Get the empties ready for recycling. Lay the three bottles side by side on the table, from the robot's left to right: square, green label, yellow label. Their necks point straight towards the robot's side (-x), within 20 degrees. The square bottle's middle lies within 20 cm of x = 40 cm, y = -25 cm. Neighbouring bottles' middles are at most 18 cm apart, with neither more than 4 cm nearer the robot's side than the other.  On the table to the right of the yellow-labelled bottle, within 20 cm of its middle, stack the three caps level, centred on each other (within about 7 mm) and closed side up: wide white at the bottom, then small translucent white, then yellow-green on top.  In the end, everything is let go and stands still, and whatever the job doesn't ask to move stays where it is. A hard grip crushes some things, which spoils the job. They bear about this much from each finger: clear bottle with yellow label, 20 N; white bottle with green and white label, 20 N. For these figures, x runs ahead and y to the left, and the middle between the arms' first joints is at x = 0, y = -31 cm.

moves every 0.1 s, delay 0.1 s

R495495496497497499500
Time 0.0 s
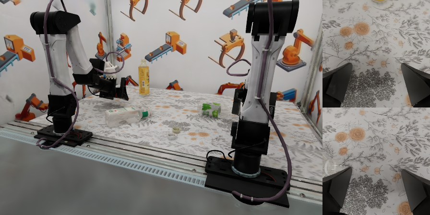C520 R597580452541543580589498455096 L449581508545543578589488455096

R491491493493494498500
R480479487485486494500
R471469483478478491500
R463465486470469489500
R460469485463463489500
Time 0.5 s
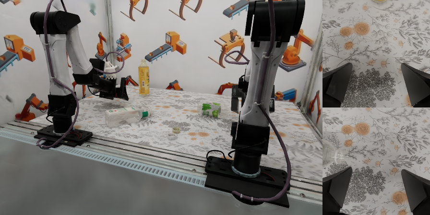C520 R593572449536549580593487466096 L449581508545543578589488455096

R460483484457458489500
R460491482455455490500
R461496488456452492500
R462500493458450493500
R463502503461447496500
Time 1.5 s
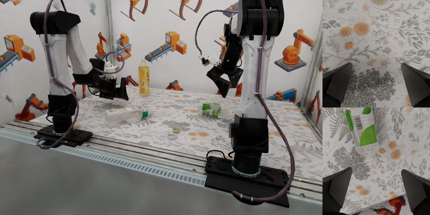C520 R571562469484594529554484582096 L449581508545543578589488455096

R482521490481481506500
R486516485485489506500
R488508483489494505500
R489501487492496505500
R490500489493497504500
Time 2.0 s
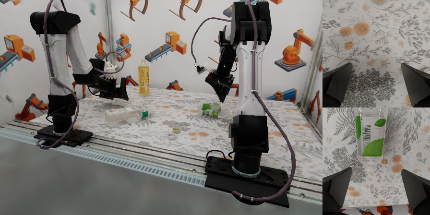C520 R569568468479597515542495590096 L449581508545543578589488455096

R490500490494497504500
R490501490494498504500
R490501490494498504500
R490501490494498504500
R490501490494498504500
R490501490494498504500
R490501490494498504500
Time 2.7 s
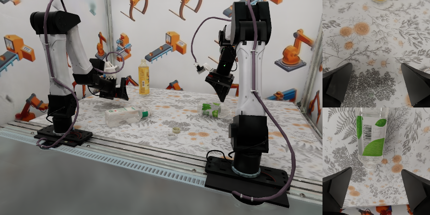C520 R568568468479597514542496591096 L449581508545543578589488455096

R491501491494498503500
R494501492496499503500
R497500494497500502500
R499500496
R499500496
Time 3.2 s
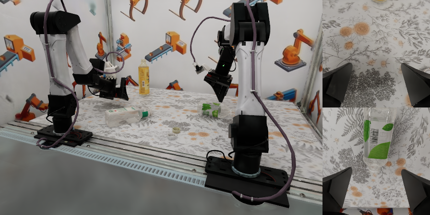C520 R566568467476597510540501592096 L449581508545543578589488455096

R500500497
R500500497
R500500497
R500500497
R500500497
R500500498
R500500498
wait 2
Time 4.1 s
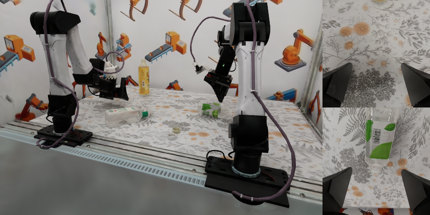C520 R566568466476597509540502592096 L449581508545543578589488455096

hold
R500505500
R498509501
R495522504500503500500
R493533506500504500500
R490544508500505500500
R490548510501506499500
R492542512503505499495
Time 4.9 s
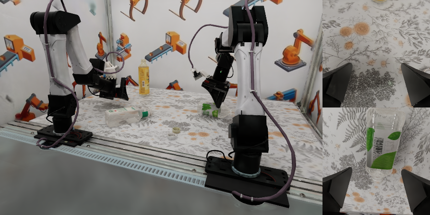C520 R563578466475597506542505591096 L449581508545543578589488455096

R494534513504505499495
R497524512504504499494
R498518509504503499494
R499513506503503499494
R499510503502502499494
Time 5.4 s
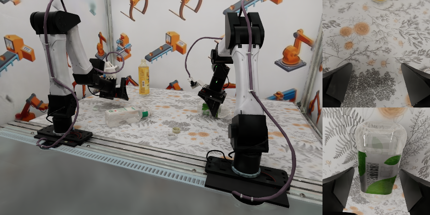C520 R561586468475597508544504590086 L449581508545543578589488455096

R500508502502502499494
R500508501501502499494
R500508500501502499494
R500508500501502499494
R500507501501502499494
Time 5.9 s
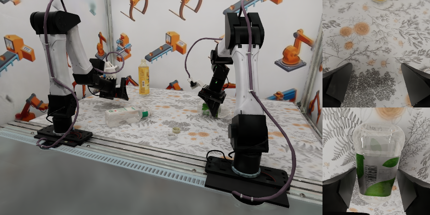C520 R561586469475596509544503590075 L449581508545543578589488455096

R500507500500502499494
R500507500500502499494
R500507500501502499494
R500507500501502499494
R500507500501502499494
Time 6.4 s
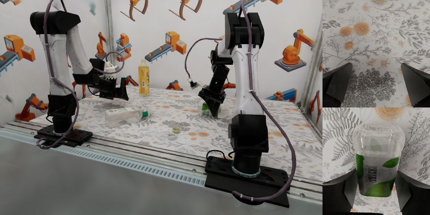C520 R561586469475596509545503589063 L449581508545543578589488455096

R500507500501501499494
R500506500501501499494
R500505501501501499494
R501503502
R501503501
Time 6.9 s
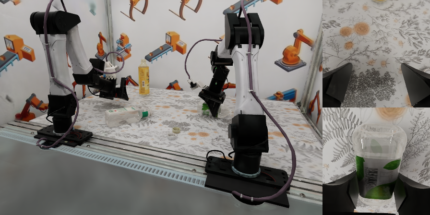C520 R561587469475596509545503589055 L449581508545543578589488455096

R501503501
R501503501
R501503501
R501503501
R501503501
R501503501
R500503500
R500503500
R501503499
R501503499
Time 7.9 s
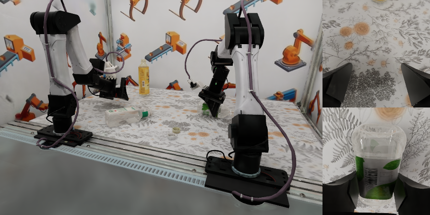C520 R561587469475596510546503589055 L449581508545543578589488455096

R500498499500500499495
R501494499500500499495
R500482499500500499495
R500470501500501499506
R496460500499506498500
R492453500498512497500
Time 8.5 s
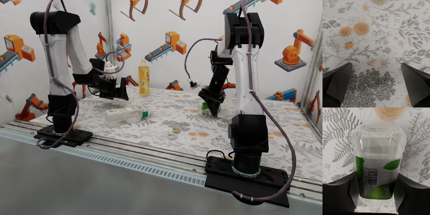C520 R561584470475596510547503588054 L449581508545543578589488455096

R484458496496523496500
R479464492494533495500
R475471491495541494500
R474474492496547493500
R474477495499550493500
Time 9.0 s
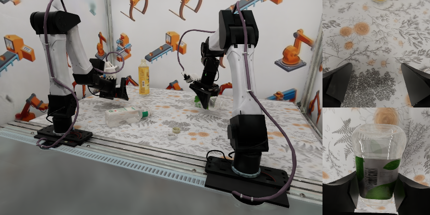C520 R550579469484598509573506568054 L449581508545543578589488455096

R474477498501552493500
R475480501505553494500
R474482504507554495500
R474486507510554496500
R474490507512554497500
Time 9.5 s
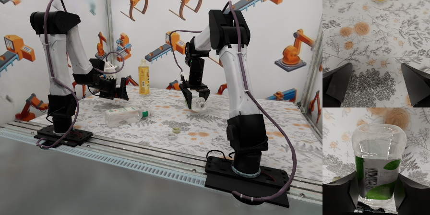C520 R536579466497599511599501515054 L449581508545543578589488455096

R478497508513548497500
R482501509514542498500
R490506512514531498500
R497509514513522499500
R502506516512514499500
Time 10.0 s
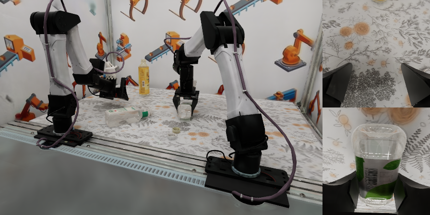C520 R528586465506599515597498474054 L449581508545543578589488455096

R504508515509509498500
R505507511506505498500
R506507508504503497500
R506506506503502497500
R506506506503502497500
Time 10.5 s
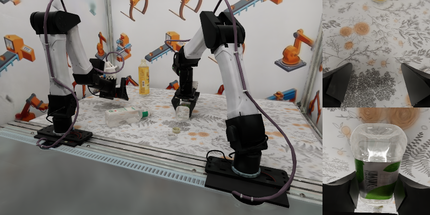C520 R528587467506598521594501466054 L449581508545543578589488455096

R506506506503502497500
R506506506503502497500
R506506506503502497500
R506506506503502497500
R506506506503502497500
R506506506503502497500
R506506506503502497540 L502495505
R506506506503502497540 L505491509500500501500
R506503506503502497523 L512477521501499502500
R505500506502502497500 L518463532502498503500
R505494504502501498500 L524451539503497504500
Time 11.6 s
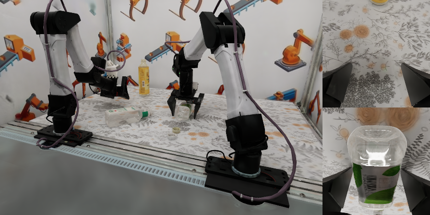C520 R528589467507597522594501465093 L452576513545543578588489455096

R504487503 L523448539502496505500
R503468500 L522448535500495506500
R502450499 L520450532499495507500
R505429498503500499500 L519460529497495507500
R508414496504500500500 L517472527496495508500
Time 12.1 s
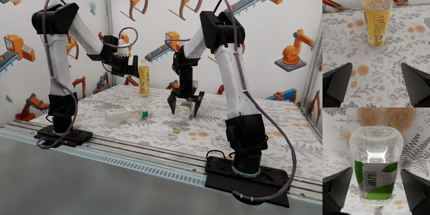C520 R528583469508597523594500465094 L464550530543537583590496456096

R523409490508498500500 L513491523495496507500
R538410487510497501500 L511502521495496506500
R555415483513495500500 L506509516496497505500
R565421485516493500500 L505508513498498503500
R566426483517491498500 L503502508
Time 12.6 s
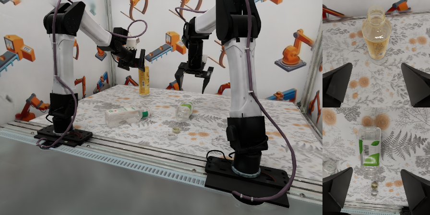C520 R542554469507592539593508465094 L468550538538543582591498459096

R562431481518488496500 L503496507
R559432482519487493500 L503492506
R558432483521487490500 L502492506
R554433486522487488500 L502494505
R549434489522488487500 L502495505
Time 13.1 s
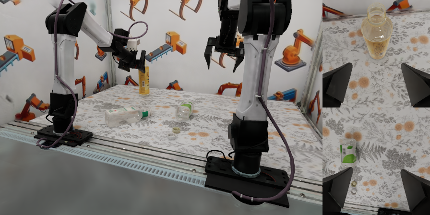C520 R566533464510583555595508470094 L468550538538544582591498459096

R536445493518489488500 L502495505
R525454496515490489500 L502495505
R511462500513491492500 L502494505
R504465502512492495500 L502494505
R501466502512494496500 L502495503
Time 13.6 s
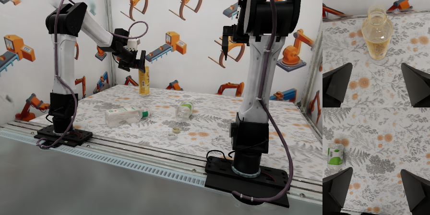C520 R579524461514575564597501478094 L468550539538543582591498459096

R501468502511495497500 L502497502
R501468501511496497500 L502497502
R501468501511497497500 L502497502
R501468501511497497500 L502497502
R501468501511497497500 L502498502
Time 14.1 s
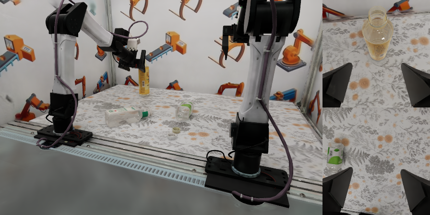C520 R579524461513575565598501479094 L468550539537543582591499459096

R501468501511497497500 L502497502
R501468501511497497500 L501498502
R501468501511497497500 L501498502
R501470501510498497500 L501498501
R501478502508498498500 L501498501
R500491502504499499500 L501498501
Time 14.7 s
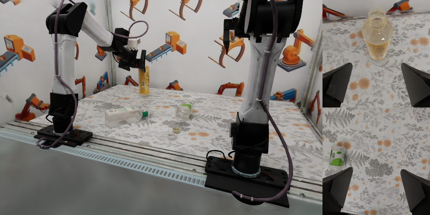C520 R579517461513570571598501481094 L468550539537543582591499459096

R500500502 L501498501
R500502502 L501498502
R500502501 L501498501
R500502501
R500502501
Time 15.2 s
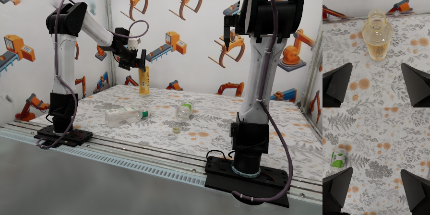C520 R579515461513568572598501482094 L469549539537543582591499459096

R500502501
R500503501
R500503501
R500502501
R500503501
R500503501
R500503501
R500503501
R500503501 L502503505
R500503501 L504505509
R500503501 L509510518
R500503500 L514513525
R500503500 L517514531
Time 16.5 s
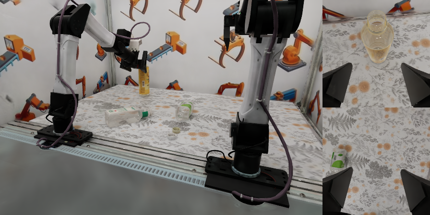C520 R579515461513567573598501482094 L471553544537544582591499459096

R500503500 L518514533
R500503500 L515509530502500499495
R500503500 L512505526503499499495
R500503500 L508500518503499498494
R500503500 L505498513503500499494
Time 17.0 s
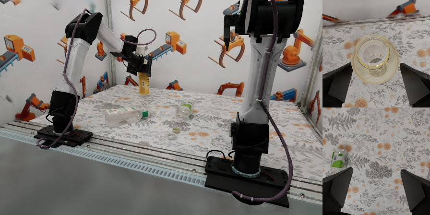C520 R579515461513567573598501482094 L476559555536545581591500459091

R500503500 L503498507502500499494
R500503500 L502497505502500499494
R500503500 L501497503502500499494
R500503500 L501498503502500499494
R500503500 L501498503502500499494
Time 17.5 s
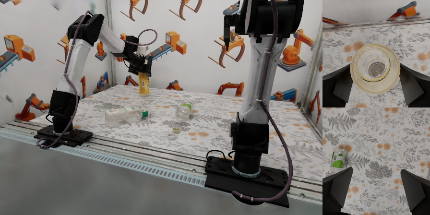C520 R579515461513567573598501482094 L477559556536545582591500459080

R500503500 L501498503502500499494
R500502500 L501498503502500499494
L501498503502500499494
L501498503502500499494
L501497503502500499494
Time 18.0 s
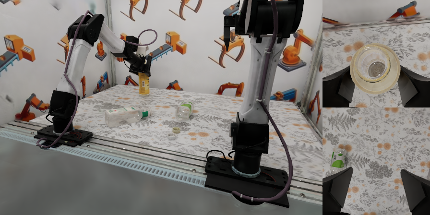C520 R579515461513568573598501482094 L477559556536545582591500459070

L500497502501500499494
L500498501501500499494
L500498501501500499494
L500498501501500499495
hold
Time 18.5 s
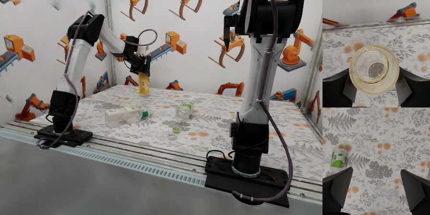C520 R579515461513568573598501482094 L477559556537544582591500459061

hold
hold
L500499500500500499507
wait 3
R506501498499502500500 L500496500
R511501496499504500500 L500491500
R523501491499510500500 L501478499
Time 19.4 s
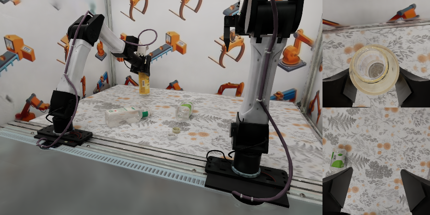C520 R580516461514568572598501481094 L477558557537543582591500459061

R532500487500514500500 L501466498500501501500
R531500487500514500500 L508457488499505506500
R525499488500512500500 L514453478498508512500
R514496492501508500500 L527453460499516522500
R507496495501506500500 L535454446500521529500
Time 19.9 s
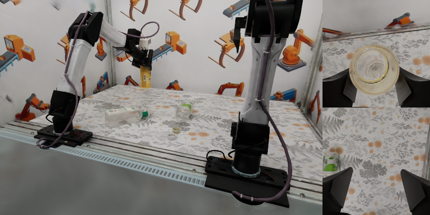C520 R590517458521569570595501470094 L483547556539545580588507453061

R504496496501505500500 L538462436501526535500
R503496496501504499500 L534469432502528539500
R503496496501504499500 L528479432503530541500
R503496496501504499500 L523486433504530542500
R503495496501504499500 L521496435505531542500
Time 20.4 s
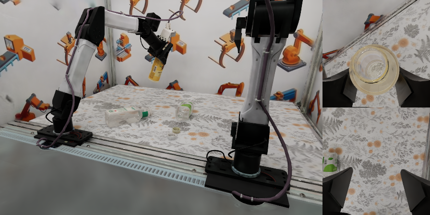C520 R590517458521569569595502469094 L506534534548557567555540427061

R503494496501504499500 L521505437505531543500
R503494497501504499500 L520518439505532543500
R504494496501504499500 L520527441505533544500
R503494496501504499500 L517532441506534544500
R503494497501504499500 L517529442508534542500
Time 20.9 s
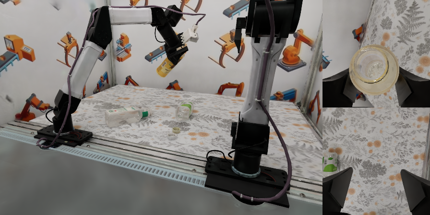C520 R590517458521569569595502469094 L522534513548569554505560420061

R503494496501504499500 L516528442510535540500
R503494496501504499500 L515528443510536539500
R503494496501504499500 L515530445511537538500
R503494496501504499500 L514533447512537538500
R503494497501504499500 L513537447512537538500
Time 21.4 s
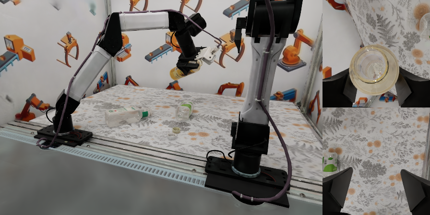C520 R590517458522569569595501469094 L539544487541581542442559444061

R503494497501503499500 L512539447513538537500
R502494497 L511542447513539536500
R501494498 L509544447514539536500
R501494498 L509547450514539535500
R501494498 L509550451514538534500
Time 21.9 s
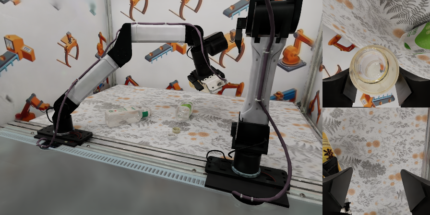C520 R591517457523569569594501467094 L550558466533587537410541485061

R501494498 L503553459513534532500
R501494498 L498554467512529529500
R500494498 L490549481509521525500
R500495498 L485545492507514522500
R500495498 L482539500505508519500
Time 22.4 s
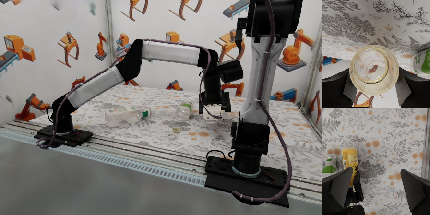C520 R591517457524569568594501466094 L558579449523590536404514526061

R499495498 L480535503504504517500
R499495498 L481526503503502515500
R499494498 L482518503503501513500
R499495498 L483510502502501511500
R499495498 L480510501502501512500
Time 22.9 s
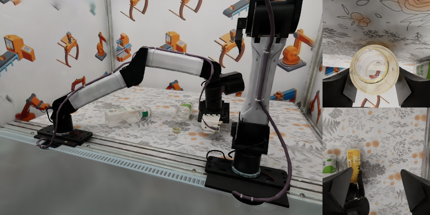C520 R591517457524569568594501466094 L558586450520590538405509528061

R499495498 L479509501502501512500
R499495498 L479509501502501512500
R499495498 L479509501502501512500
R499495498 L479509501502501512500
R499495498 L479509501502501512500
R499495499 L480509501501501511500
R500497499 L481508500501501510500
L484508499500500509500
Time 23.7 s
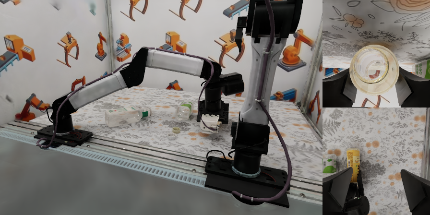C520 R591516457524568569594501466094 L557586450517590539405506529061

L485508499500500508500
L486507498499500508500
L486507498499500507500
L486507498499500507500
L487507498499500507500
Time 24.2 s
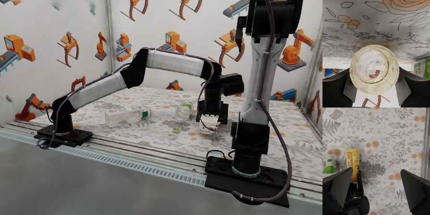C520 R591516457524568569594501466094 L556586451516590540405504529061

L487507498499500507500
L487507498499500507500
L487507498498500507500
L487507498498500506500
L488507498498500506500
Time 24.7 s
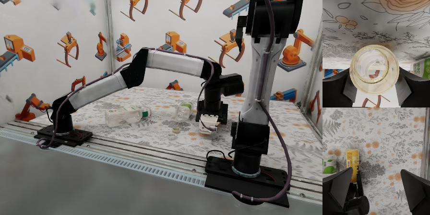C520 R591516457524568569594501466094 L556586451515590540405503530061

L489507497498500506500
L489507497498500505500
L489507497498500505500
L490507497498500505500
L491506497497500505500
L491506497497500504500
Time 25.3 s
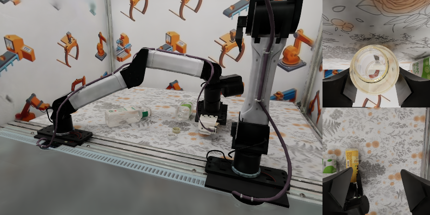C520 R591516457524568569594501466094 L555586451514590541405502530061

L491505497497500504500
L491506497497500504533
L491506497497500504533
L492505497497500504519
L492504497497500503500
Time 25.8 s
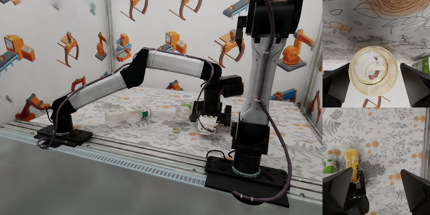C520 R591516457524568569594501466094 L555587451514590541405501530093

L492504497497500503500
L493503497497500503500
L495500497497500502500
L496499497497500501500
L497492497497500500500
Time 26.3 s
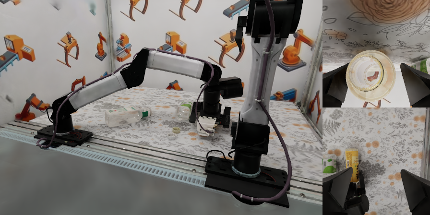C520 R591516457524568569594501466094 L554588451512590541405499530093

L497486497497500499500
L499468498497500495500
L500451498497500491500
L500433500497498487500
L501416502497496482500
L490417512495487477500
L476428520492478476500
L460445531489466474500
